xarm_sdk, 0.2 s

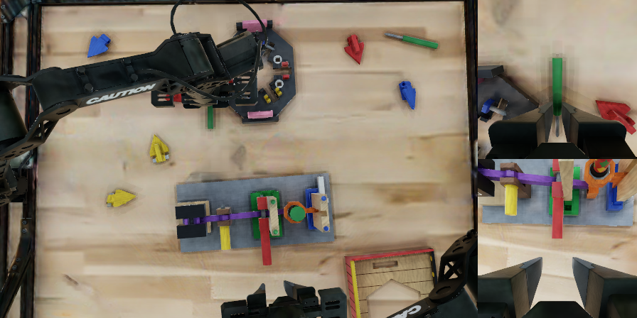R -170 -39 121, 31 14 -94, 11 -99 -11, 33. L 164 79 19, -1 -3 -100, -1 100 -3, 10. Camera 3 -4 870, 5 3 -100, 0 -100 -3
right.set_servo_cartesian([-170.4, -38.9, 121.1, -173.3, -18.8, 3.9])
right.set_gripper_position(349)
left.set_servo_cartesian([164.3, 79.2, 19.0, -178.4, -0.8, -179.4])
left.set_gripper_position(105)

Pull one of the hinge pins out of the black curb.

right.set_servo_cartesian([-170.5, -41.2, 124.1, -173.0, -18.6, 4.0])
right.set_gripper_position(356)
left.set_servo_cartesian([164.1, 79.4, 13.3, -178.5, -0.7, -179.4])
left.set_gripper_position(0)
